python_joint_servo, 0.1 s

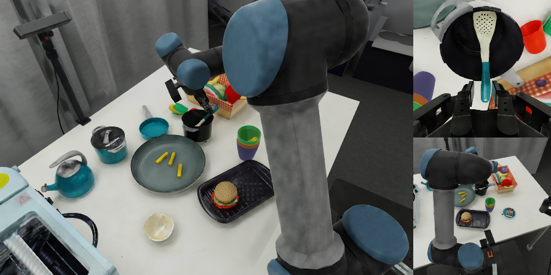R joints -208 -60 94 -120 -115 -81, 562 -259 122, -25 -34 -91, 81 -59 0, 28. Camera 121 390 757, 40 -58 -71, -82 -57 0
arm.servo_j([-3.624, -1.053, 1.648, -2.093, -2.001, -1.411])
arm.gripper.move(0.028)

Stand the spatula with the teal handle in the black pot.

arm.servo_j([-3.622, -1.055, 1.648, -2.091, -2.000, -1.409])
